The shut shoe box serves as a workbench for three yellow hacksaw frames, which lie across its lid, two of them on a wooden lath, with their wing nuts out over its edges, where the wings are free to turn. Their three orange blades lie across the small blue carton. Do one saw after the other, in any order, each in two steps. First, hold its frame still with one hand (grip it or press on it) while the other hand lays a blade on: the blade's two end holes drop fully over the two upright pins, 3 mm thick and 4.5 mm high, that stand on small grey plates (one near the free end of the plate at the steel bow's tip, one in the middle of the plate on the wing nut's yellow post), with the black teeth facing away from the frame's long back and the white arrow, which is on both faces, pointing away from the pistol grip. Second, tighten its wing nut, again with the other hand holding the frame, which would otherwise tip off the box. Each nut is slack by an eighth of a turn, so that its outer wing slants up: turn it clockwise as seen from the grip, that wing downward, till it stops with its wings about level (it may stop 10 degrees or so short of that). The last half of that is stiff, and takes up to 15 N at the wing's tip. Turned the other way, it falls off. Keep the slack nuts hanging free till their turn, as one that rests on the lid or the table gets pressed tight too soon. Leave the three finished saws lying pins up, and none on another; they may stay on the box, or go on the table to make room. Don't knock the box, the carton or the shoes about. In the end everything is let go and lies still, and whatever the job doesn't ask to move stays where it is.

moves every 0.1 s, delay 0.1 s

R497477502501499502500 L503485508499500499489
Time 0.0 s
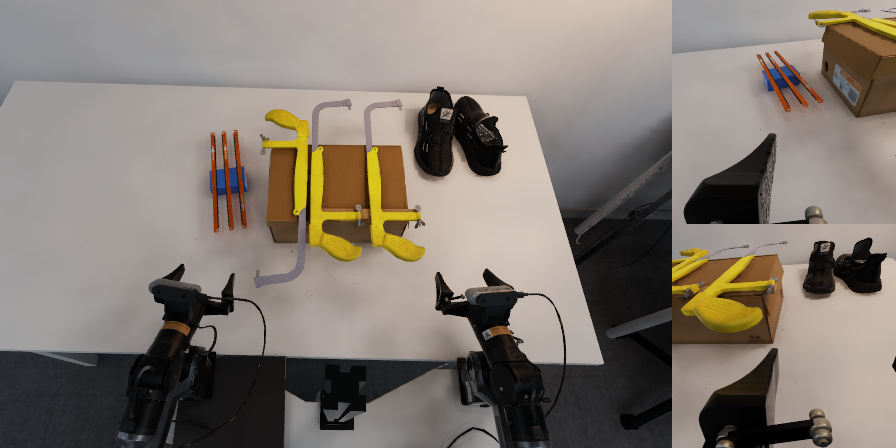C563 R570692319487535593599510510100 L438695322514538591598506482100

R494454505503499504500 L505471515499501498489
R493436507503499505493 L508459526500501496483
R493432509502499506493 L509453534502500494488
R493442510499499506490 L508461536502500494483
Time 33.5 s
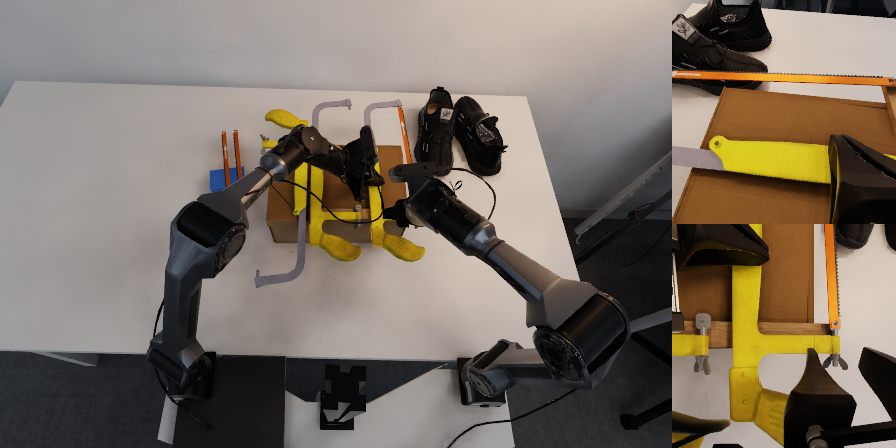C563 R548682349513590541599486501039 L532687373575566506508499400000

R504506492497501498500
R505508494498501498500
R505508496498501498500
R504505497
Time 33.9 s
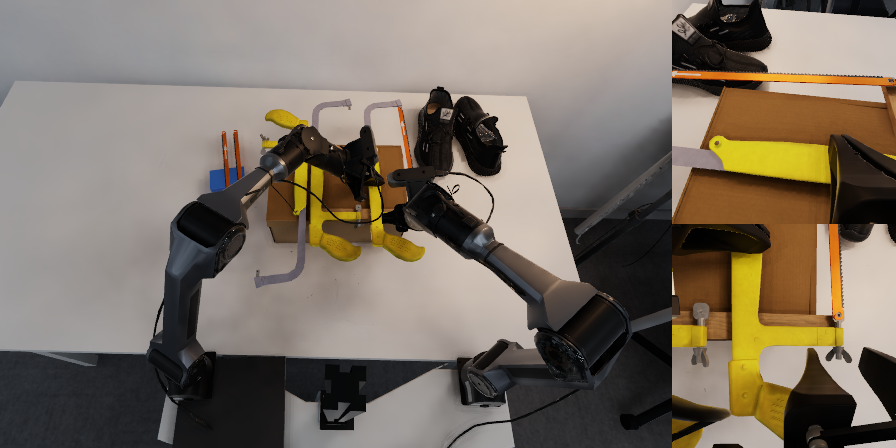C563 R548684347514591540599485501039 L532687373575566506508499400000

R502502498
R502502499
R502502499
R502502499
R502502499
R502502499
R502502499
R502501499
R501501499
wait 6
R500504499
R498508499 L500501500
R498508499
R498508500
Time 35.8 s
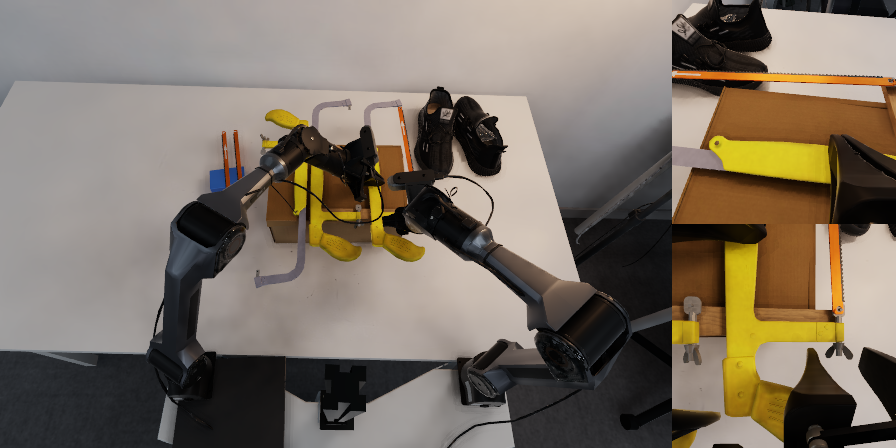C563 R548685346515591539599484500039 L532687373575566506508499400000

R497508501 L500501500
R498508502
R498508502
R499508502
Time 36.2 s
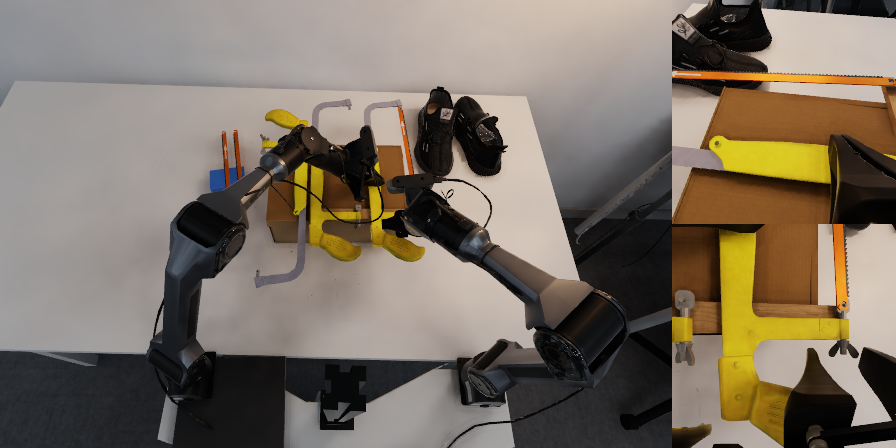C563 R548687345516591538599483500039 L532687373575566506508499400000

R499509502
R499508502
R498508502
R498508502
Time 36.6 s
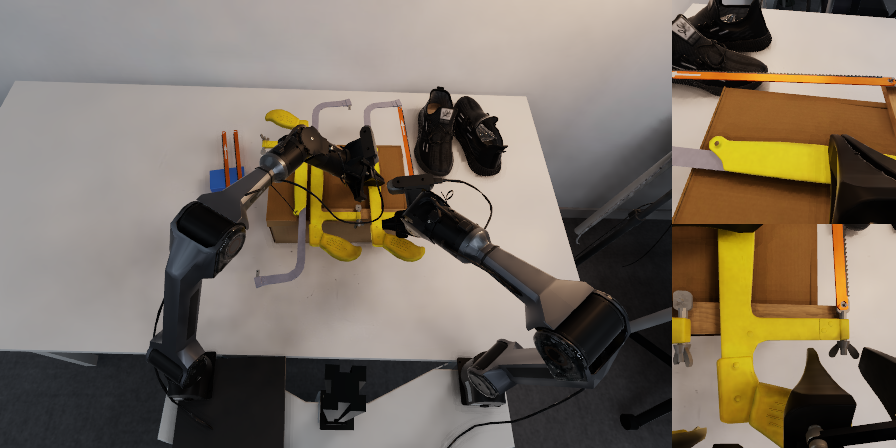C563 R549688345516591539599483499040 L532687373575566506508499400000

R498508501
R499508501
R498508502
R498508502
R498507501
R498508501
R498508502
R498508502
R498508501
R498507501
R498510501
R498512501
R498511501
R498511501
R498510501
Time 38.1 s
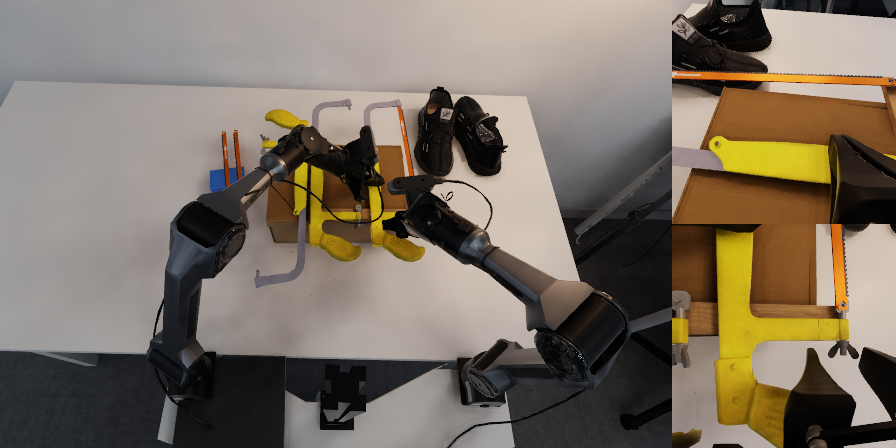C563 R549688345516590540598482499040 L532687373575566506508499400000

R496508502
R495505502
R495504503
R495504503500500503500
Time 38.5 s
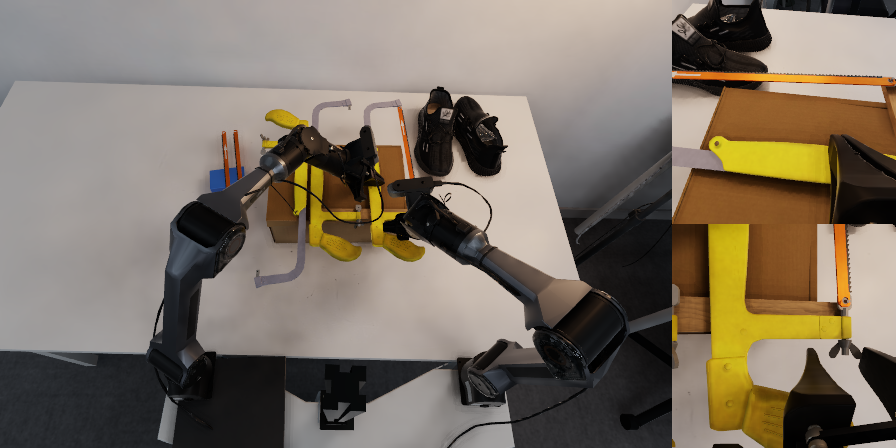C563 R550690345517591539598481500040 L532687373575566506508499400000

R495504502
R495503502
R495503502
R495503502
R495503502
R495503502
R495503502
R495502502
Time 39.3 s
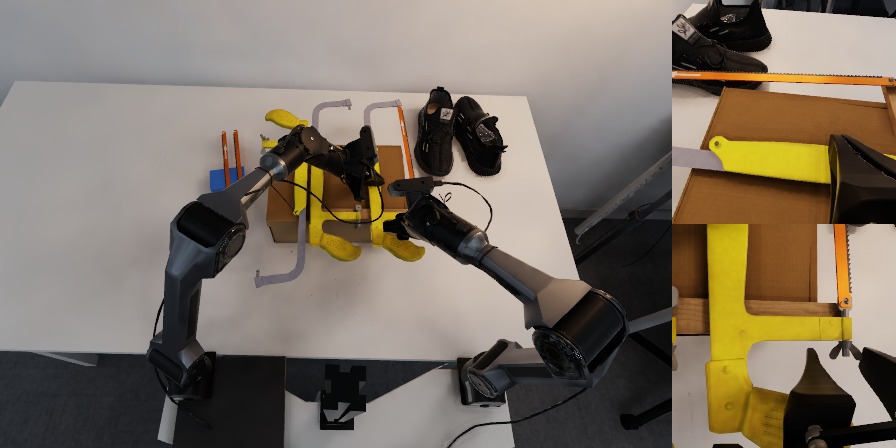C563 R550690345517591539598482499040 L532687373575566506508499400000

R495502501
R495501501
R495501501
R495501501
R496501501
R496501501
R495501501
R495501500
R496501500
R496501501
R496494501
R497486501
R498487501500499501505
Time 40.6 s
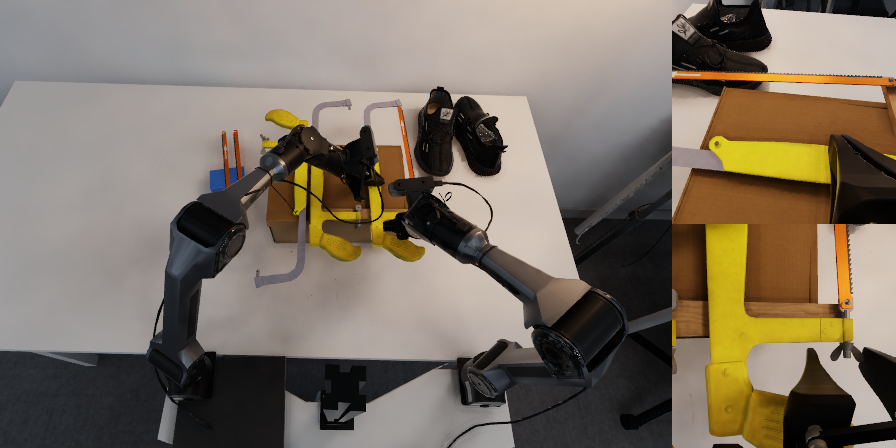C563 R549690345516591538599483499040 L532687373575566506508499400000

R500489501501499501505
R503492501501499500509
R506494500501499500506
R506497500
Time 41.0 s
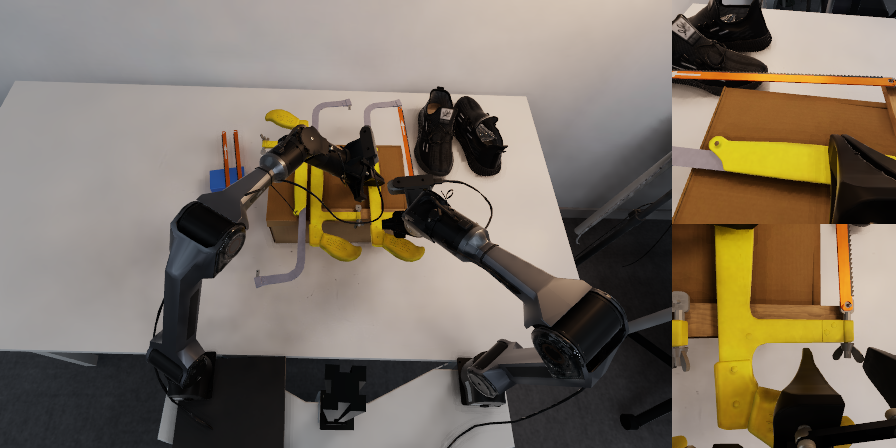C563 R549689346515591538599484499048 L532687373575566506508499400000

R506501499
R505503498
R505504498
R505503499
